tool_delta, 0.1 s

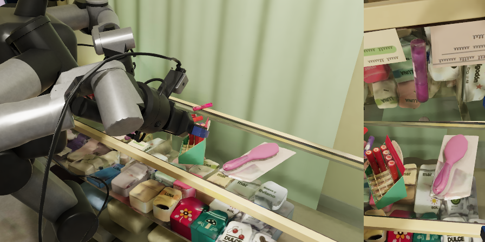R 7 420 731, 44 58 68, 83 2 -55, 102. L -183 565 1069, 9 99 10, -74 -1 67, 102. Camera 648, 0 48 88, 100 1 0

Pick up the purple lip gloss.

R500500500500500500497 L500500500500500500496
